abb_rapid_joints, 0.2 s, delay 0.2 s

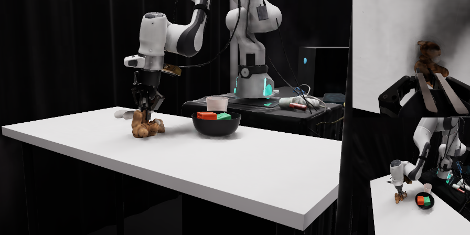R joints 3 34 -5 -113 -13 148 6, 610 -44 70, 1 -15 -99, -7 99 -15, 20. Camera 1541 943 325, -73 -66 -19, -67 74 -1
MoveAbsJ [2.8,34.4,-5.2,-112.7,-13.1,148.0,6.0], vmax, fine, tool0;
g_MoveTo 19.7;

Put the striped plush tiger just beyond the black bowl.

MoveAbsJ [2.8,29.2,-5.0,-114.7,-12.9,144.7,5.4], vmax, fine, tool0;
g_MoveTo 0.3;
